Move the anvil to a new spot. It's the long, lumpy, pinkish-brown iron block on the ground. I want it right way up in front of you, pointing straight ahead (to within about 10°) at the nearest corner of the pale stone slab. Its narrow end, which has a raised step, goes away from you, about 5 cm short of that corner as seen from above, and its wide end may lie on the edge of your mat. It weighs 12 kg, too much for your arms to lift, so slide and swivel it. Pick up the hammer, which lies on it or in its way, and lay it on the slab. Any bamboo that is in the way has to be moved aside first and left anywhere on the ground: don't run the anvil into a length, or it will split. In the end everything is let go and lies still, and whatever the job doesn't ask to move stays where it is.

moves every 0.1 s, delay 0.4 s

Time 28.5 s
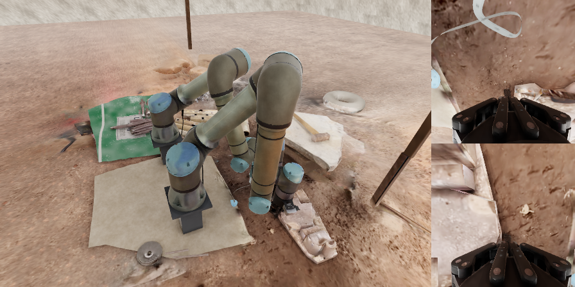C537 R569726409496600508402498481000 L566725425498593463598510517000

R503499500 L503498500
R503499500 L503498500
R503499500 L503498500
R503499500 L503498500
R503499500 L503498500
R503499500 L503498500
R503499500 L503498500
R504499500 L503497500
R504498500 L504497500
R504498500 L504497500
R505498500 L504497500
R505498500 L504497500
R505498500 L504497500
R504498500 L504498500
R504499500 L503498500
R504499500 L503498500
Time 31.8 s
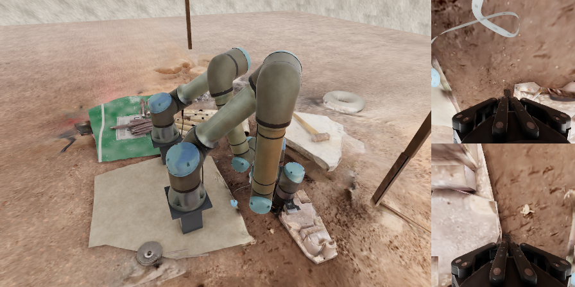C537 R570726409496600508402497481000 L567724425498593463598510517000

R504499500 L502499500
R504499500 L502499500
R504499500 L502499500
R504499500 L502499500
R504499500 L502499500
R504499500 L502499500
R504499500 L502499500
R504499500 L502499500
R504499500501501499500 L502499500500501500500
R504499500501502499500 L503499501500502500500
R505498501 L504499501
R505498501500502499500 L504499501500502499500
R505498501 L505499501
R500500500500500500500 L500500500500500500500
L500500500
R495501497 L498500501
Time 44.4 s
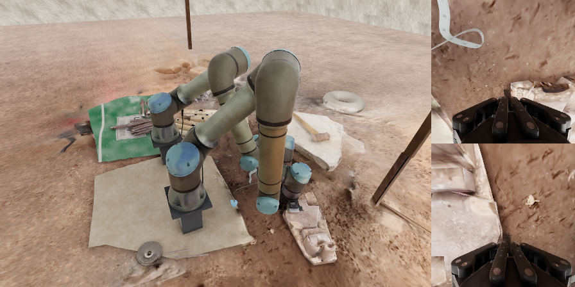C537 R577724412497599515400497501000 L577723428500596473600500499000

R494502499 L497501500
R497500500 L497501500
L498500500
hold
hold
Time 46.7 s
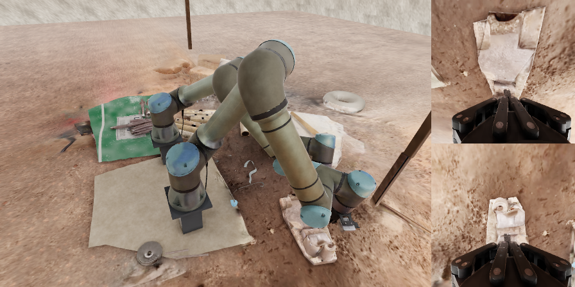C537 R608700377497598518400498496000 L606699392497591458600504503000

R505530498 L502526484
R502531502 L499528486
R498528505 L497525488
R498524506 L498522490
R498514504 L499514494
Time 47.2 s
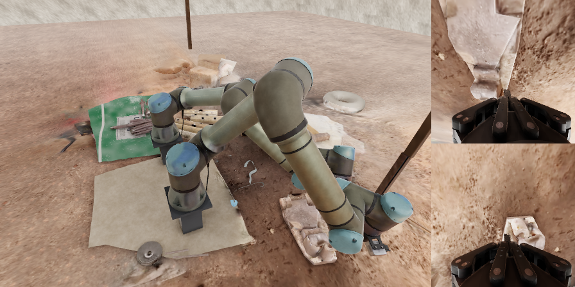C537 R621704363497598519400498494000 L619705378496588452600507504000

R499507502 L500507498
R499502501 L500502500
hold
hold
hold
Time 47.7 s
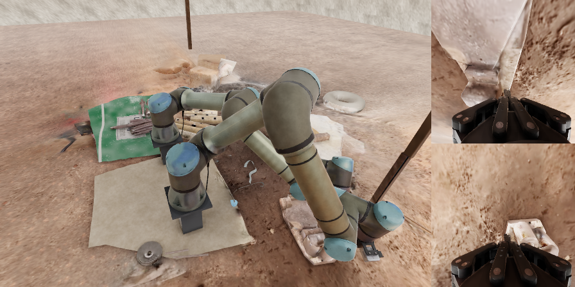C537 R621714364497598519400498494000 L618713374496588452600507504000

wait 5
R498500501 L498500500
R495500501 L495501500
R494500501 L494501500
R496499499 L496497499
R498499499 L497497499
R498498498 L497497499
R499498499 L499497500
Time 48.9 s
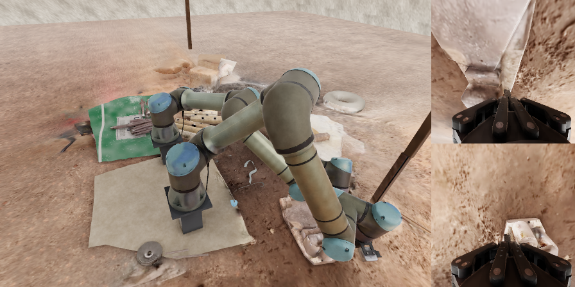C537 R620715364497598520400498494000 L617715374496588453600507504000

R499498499 L500497500
L500497500
L500497500
L500497500
L501498500
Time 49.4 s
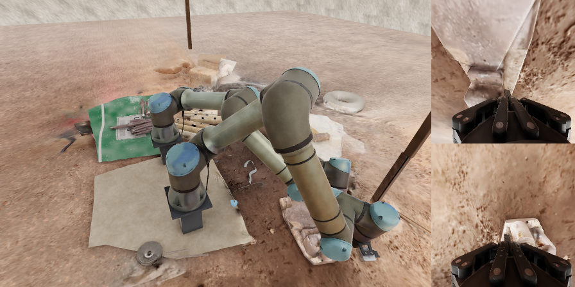C537 R619715364497598520400498494000 L616715374496588453600507504000

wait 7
R499499499 L499500500
R499498499
R498498499 L498500500
R498498499
R498499499
R498499499
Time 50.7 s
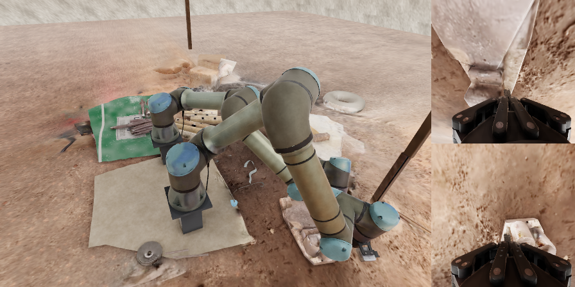C537 R619715364497598520400498494000 L616714374496588453600507504000

R498499499
R498499499
R498499499
R498499499
R498499499
R498499499
R498499499
R498499499
R498499499
R498499499
R498499499
R498499499 L499499500
R498499499
R498499499 L499499500
R498499499 L499499499
R498499499
R498499499
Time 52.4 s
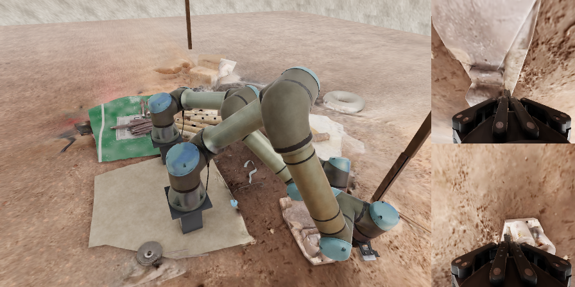C537 R619714364497598520400499494000 L615714374496588453600507504000

R498499499
R498499499
R498499499
R498499499
R498499499
R498499499
R498499499
R498499499
R498499499
R498499499
R498499499
R501498499511500503500 L502500500492499497500
R504497499523500507500 L504500500485498493500
R503498499520500506500 L502500501487498494500
R501499499508500503500 L500500502495499497500
R497500500 L498499501
R498498499 L498497500
R498498499 L498496499
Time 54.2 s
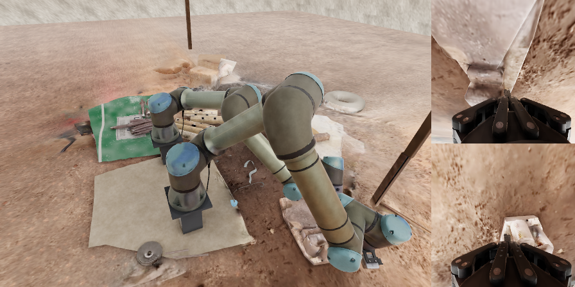C537 R619714364492593536400495493000 L616713373501582443600502505000

R499498499 L498497498
R498497498500501499500 L497497498
R497496498 L496496498500501500500
R495495498501502500500 L494496498
R494496499502502501500 L493496498500503500500
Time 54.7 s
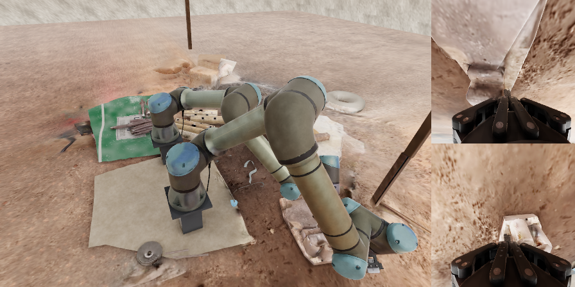C537 R619714364491592539400493493000 L615712373503581442600501506000

R493496499502502501500 L492497498
R493496500502502501500 L492498499501503501500
R492496500 L492499499
R492497500502502501500 L492500499501503500500
R491497500502502501500 L492500499
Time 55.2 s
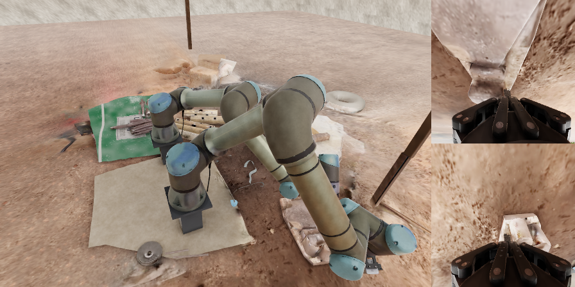C537 R618713364493591540400494495000 L614710373502581441600500504000

R491497500502503501500 L493500499500503500500
R490496500502502501500 L492500499
R500500500500500500500 L500500500500500500500
R500500500 L500500500
L506503499
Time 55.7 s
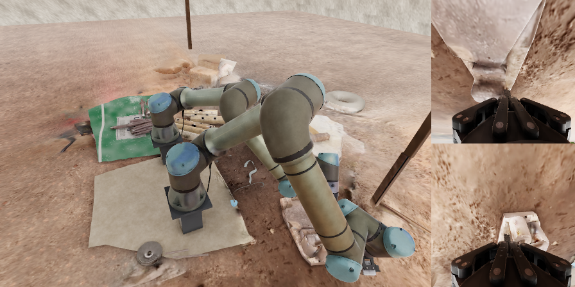C537 R616711364494590543400494498000 L611709373501582442600500501000

R503499498 L505505501
L504504501
R501500500 L501504502
R502500500 L502503502
R503500500 L503503502
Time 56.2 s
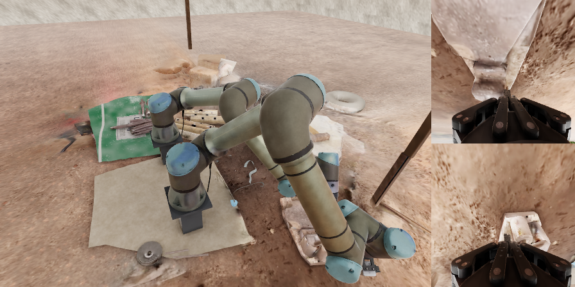C537 R616711363494590543400494498000 L611708372501581442600500500000

R502500500 L503503502
L501503502
L500503502
L500503502
L501502501
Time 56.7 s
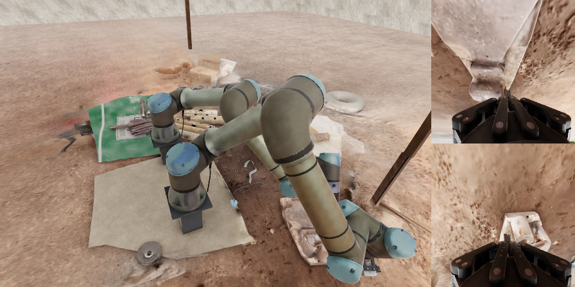C537 R617711363494590543400494498000 L612708372501581442600500501000

L501502501
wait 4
R500503494494511501500 L502502500500501501500
R501505488488522503500 L505505499501502502500
R498507484484531504500 L505509498501502503500
R497506483484532503500 L502512498501502503500
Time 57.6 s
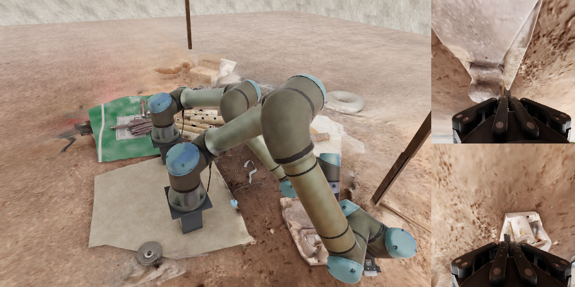C537 R617711363494590543400494498000 L613709373501581442600500501000

R494507485484530503500 L500513498500501503500
R494505486485528503500 L500512498501501503500
R494503493491517502500 L499508499
R495500498496508501500 L497504500
R497499501 L496501500
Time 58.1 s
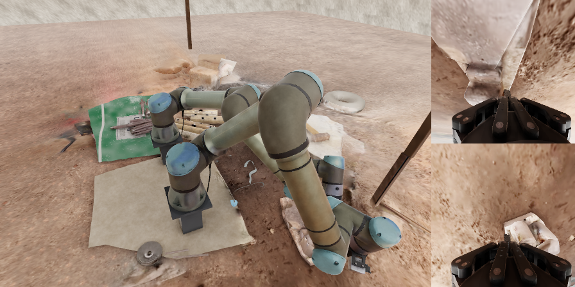C537 R616715358503597526407493536000 L614713372496582443600503498000

R498498501 L496498499
R498499501 L498496499
R498499501 L498497499
L499498498
L499498498
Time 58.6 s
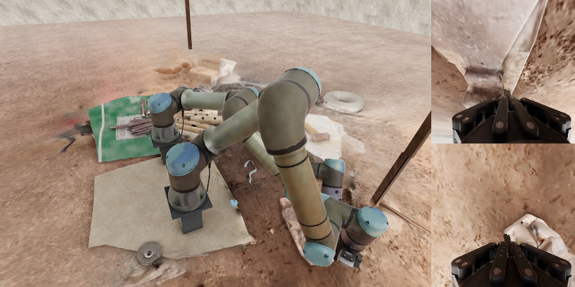C537 R614716356504599515416496555000 L613716372494582444600506498000

L499498498
L499498498
L499498498
L499498498
L499498498
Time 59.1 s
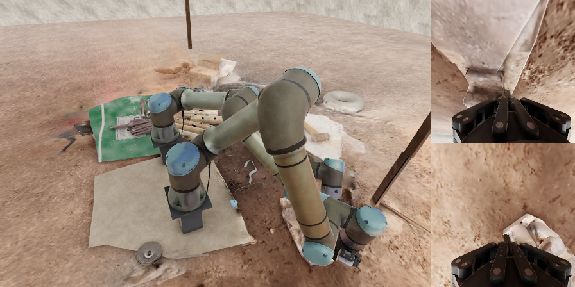C537 R614716356504599514416496555000 L613716372494582444600506498000

L499498498
L499498498
L499498498
L499498498
L499498498
L499498498
R499499500 L499498498
L498498499
R498499501 L498497499
L498497499
L498498498
L498498498
L498498498
L498498498
L498498498
L498498498
L498498498
L498499498
L498499498
L498498498
L498498498
L498499498
L498499498
R499501501 L498497497
R500501500 L498496497
R499501501 L498495496
L498495496
R498500501 L497495496
R496500501 L495494496499502500500
R495499501500501500500 L494493496
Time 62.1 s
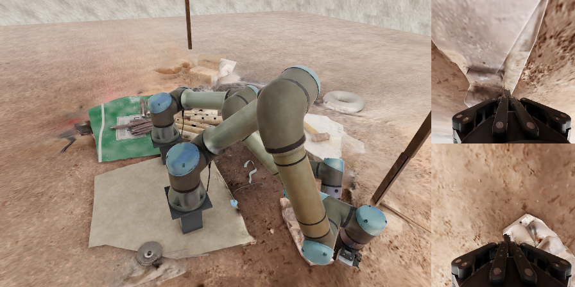C537 R614715356505599514416496555000 L613715373494583444600505498000

R493498501501502500500 L493494496500503500500
R493498501 L493495497
R493498501501502500500 L492496497501503500500
R493499502 L492496497
R493498502500502500500 L492497497500503501500
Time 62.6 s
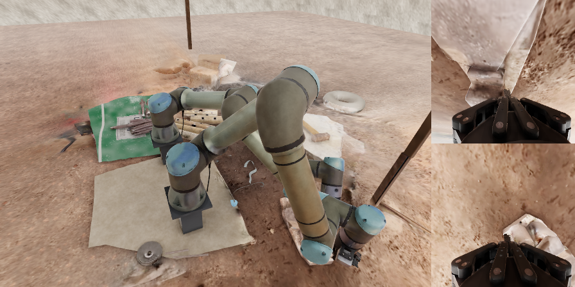C537 R613715356505599514417497555000 L612714372494582444600505497000

R493498501501502501500 L493497497500503501500
R493498501501503501500 L492497497500503500500
R493498501 L492497497500503500500
R493498502500502500500 L492498497
R493498502500502500500 L492498497501503501500
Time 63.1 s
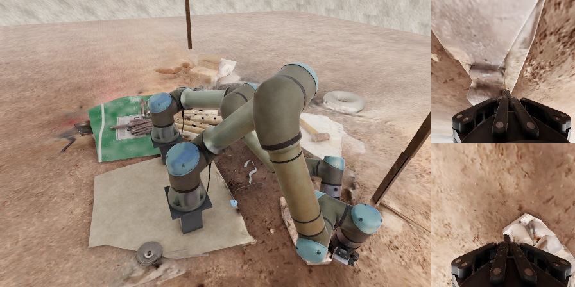C537 R611713356506599514418497557000 L610712372492583445600505494000

R492498502 L492498497
R492499502501502501500 L492498497501503500500
R500500500500500500500 L500500500500500500500
R500500500 L500500500
R503502500 L506504498
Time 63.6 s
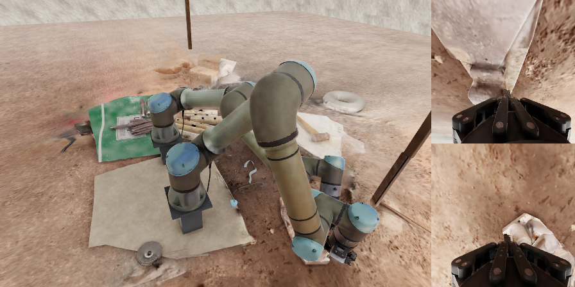C537 R608712356507599514420497560000 L609712372491583445599505491000

R503501499 L505503500
R504502499 L505502500
R502500499 L503501501
R503500498 L503501500
R503500498 L502501501
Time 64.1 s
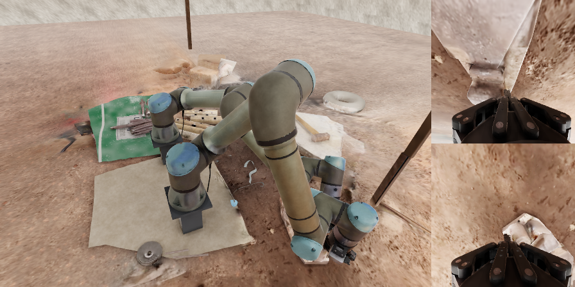C537 R608712356507599514420497561000 L609712372491583446599505490000

R502501499
hold
hold
hold
hold
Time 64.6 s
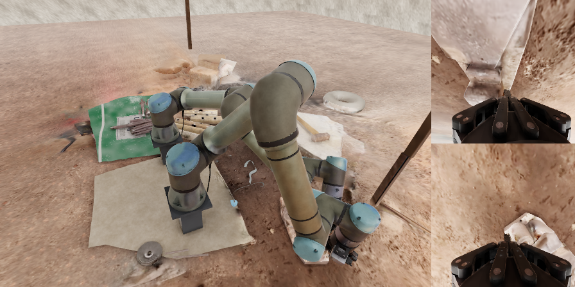C537 R609712355507599514420497561000 L610712372490583446599505490000

R500504500 L499503500
R499507499 L498506500
R499509499 L497508499499499500500
R498509499 L496509499
R498506500 L497506499
R498503500 L497503500
R498501501 L498502500
L498501500
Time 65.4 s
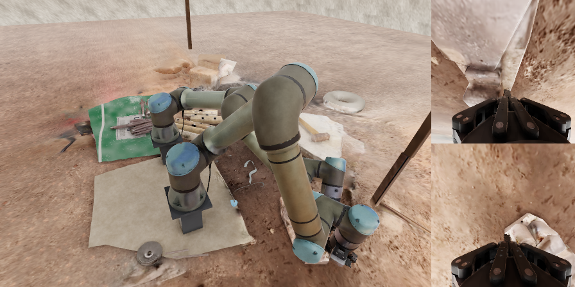C537 R609714355507599514420497561000 L610714372491583445599505491000

R498500501 L498497499
R497500502 L497496498
R497500502 L497495498
R498499501 L498495497
R497499501 L497494497
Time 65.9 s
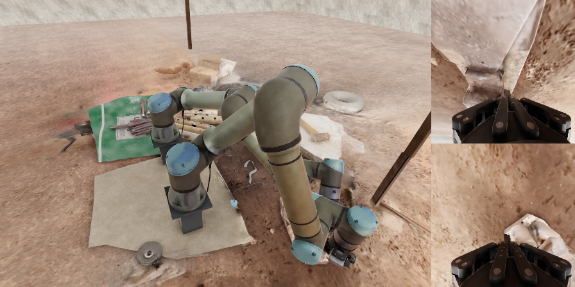C537 R609716355507599514420497561000 L609715372491583445599505491000

R496498501 L495494497
R494497502501501501500 L494493497500502501500
R493497502 L493495497
R492497502501502501500 L492495497501503501500
R492497503 L492496497500502501500
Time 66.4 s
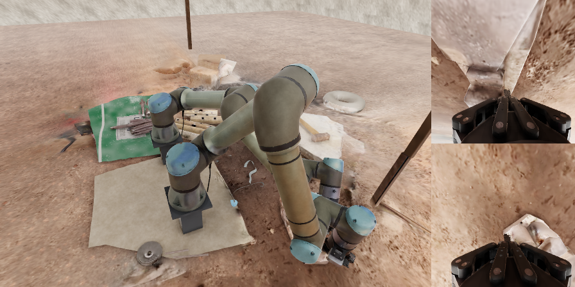C537 R609715356507599513420498561000 L609714372491583445600505492000

R492497503501502500500 L492496497500503501500
R492497503 L492496497500503501500
R500500500500500500500 L500500500500500500500
R500500500500500500500 L500500500
R505503500 L507504499
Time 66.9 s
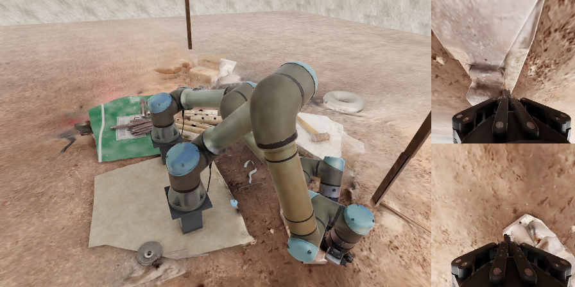C537 R606714356507599514422497562000 L607712372490583446599505489000

R504502501 L504502500
R505501499 L505501499
R501500499 L502501500
R502500499 L502501500
hold
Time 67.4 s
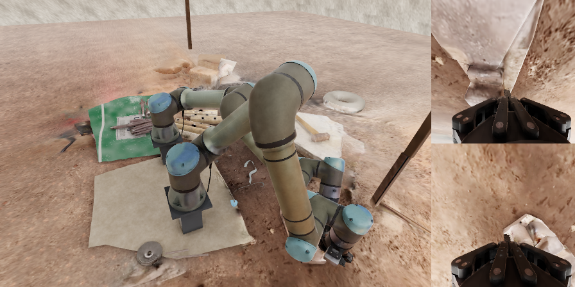C537 R607714355508599514422498563000 L608713372489583446599506489000

hold
hold
hold
hold
R499502501500499501500 L498503500
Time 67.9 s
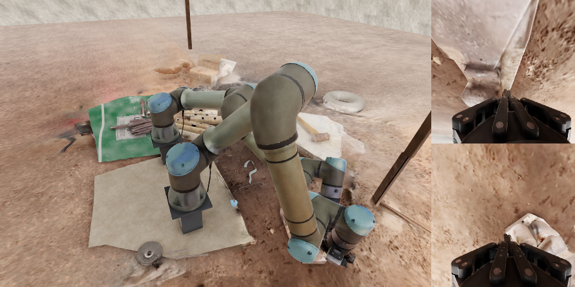C537 R608714355508599514422498563000 L609713372489583446599506489000

R497505502501499502500 L496505500500501501500
R496505502 L495505500
R497503502 L495503499
R498500501 L497499499
R497500501 L497495499
R498499501 L498493498
R498499502 L499494497
R497499502 L498494497
R496498502 L497493497
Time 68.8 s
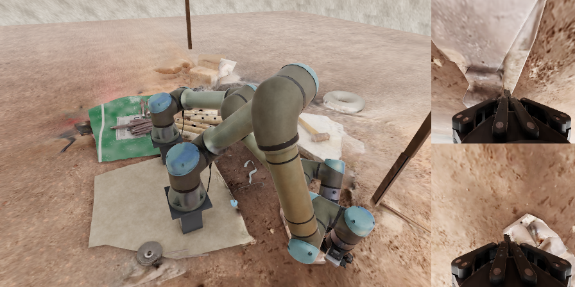C537 R606715356506599515422496562000 L607715372488583446599507488000

R495498502 L496492498500501500500
R494498502500501500500 L496494498
R500500500500500500500 L500500500500500500500
R500500500 L500500500
R506505500 L502502500
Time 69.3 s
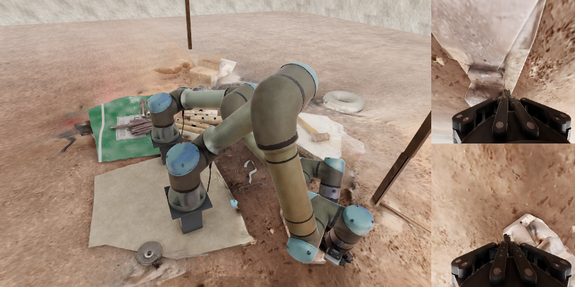C537 R606715356507599514422497562000 L607713372488583446599506489000

R504503500 L502501499
R504502499 L503501499
R501500499 L502500500
R502500499 L502499500
R501500499 L502499500
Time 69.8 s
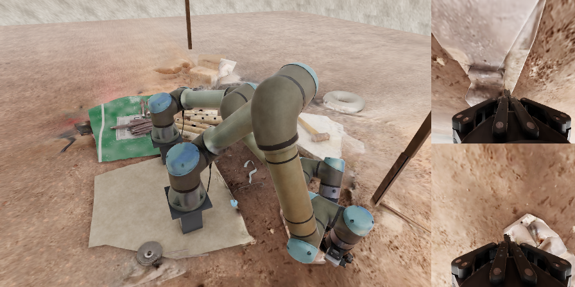C537 R607715356507599514422497562000 L607714372488583446599506489000

hold
hold
hold
hold
R498499499 L499502499
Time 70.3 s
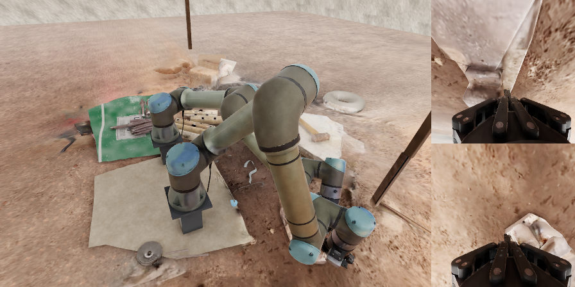C537 R608716355507599514422497562000 L608714372488583446599506489000

R496498499501500501500 L498503498
R495498500 L497503498
R497498501 L497502499
R498499501 L497500500
R498499502 L497496499
R498499502 L497495498
R499498501 L498494497
R497498502500501499500 L497494497500502500500
R496497502 L495492497
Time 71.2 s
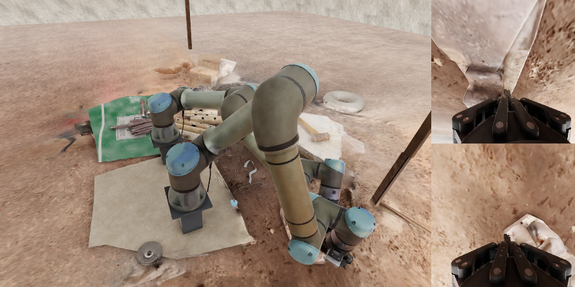C537 R606715356506599515422495562000 L607715372488583446599507489000

R494497502500502500500 L494492498500503500500
R492497503500502501500 L492493498
R491497503500503501500 L492495498500503501500
R491497503 L491496498500503501500
R491498503501502500500 L491496497500503501500
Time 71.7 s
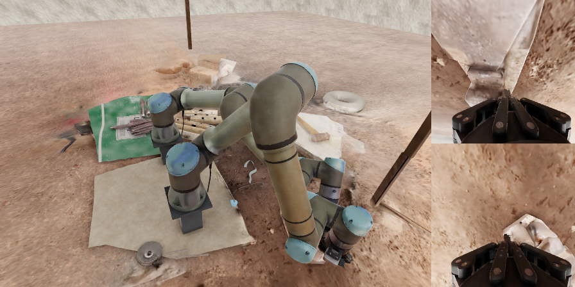C537 R606715356508599515422497563000 L606713372488584447599506487000

R490498504501502500500 L491496498500503501500
R490498504 L491497498500503501500
R500500500500500500500 L500500500500500500500
R500500500 L500500500
R505503499 L506503498
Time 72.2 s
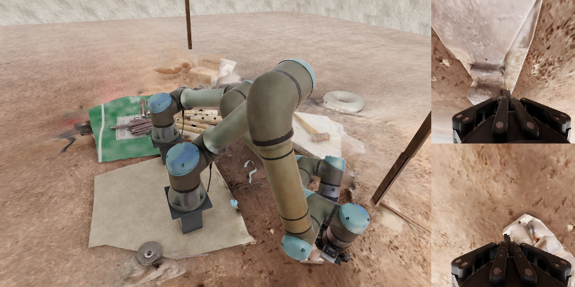C537 R603713356508599514425497566000 L604712372486584447599506484000

R503501499 L504500499
R504501499 L505499498
R501500499 L502501500
R502500499 L502500500
L502500500
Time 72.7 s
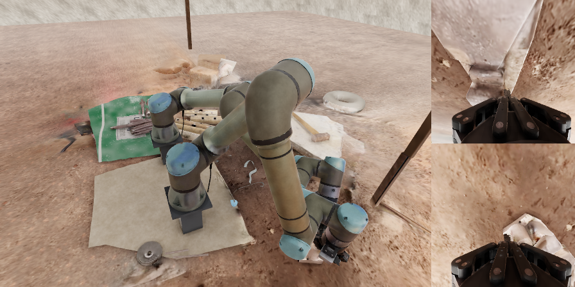C537 R603713356509599514425497566000 L605712372486584447598507484000

hold
hold
hold
hold
R499505501 L498505500
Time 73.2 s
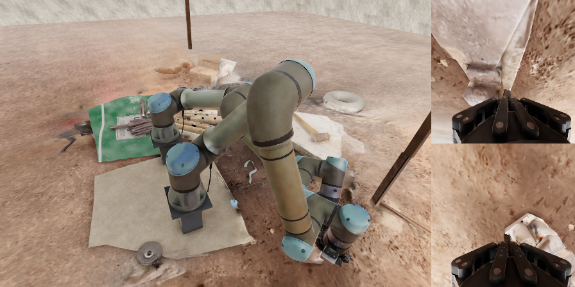C537 R604713355509599514425497566000 L606712372486584447598507484000

R498509502501500501500 L496509500500499501500
R498508502 L496508500
R499504501 L497504499
R500500501 L498501499
L498501499
R499500501 L497499500
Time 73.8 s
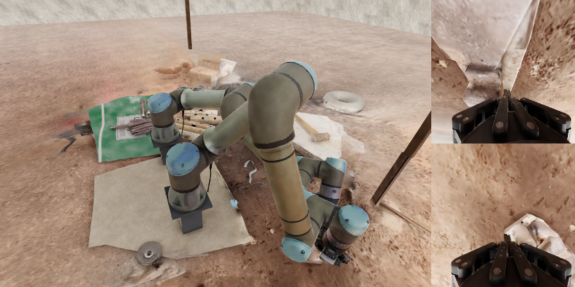C537 R604715356508599514425497566000 L606714372486584447599507484000

R498500502 L496497499
R498500502 L497495499
R498499502 L498494497
R497498502 L497494497
R496498503 L496494498500501500500
R494498503500501500500 L495493498499502500500
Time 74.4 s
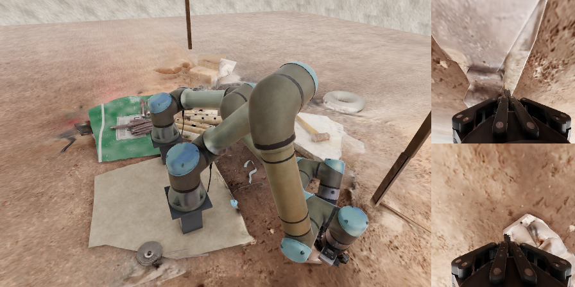C537 R603715356508599515425496566000 L604715372485584447599508485000

R492498503500502500500 L493494498499503500500
R491497503 L493494498
R491498504501502501500 L493495498500503501500
R492498504 L493495498
R491498504501502501500 L493496498
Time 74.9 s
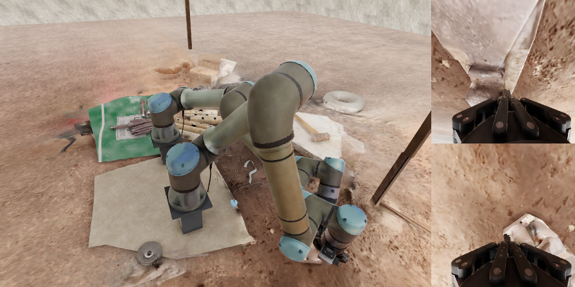C537 R603714356509599514425497566000 L604713372485584447598507484000

R491498504501502501500 L492496499500502500500
R491498504 L493496498500503500500
R491498505501502501500 L492496499500503501500
R491498505 L493497499
R491498505501502500500 L492497499500502501500
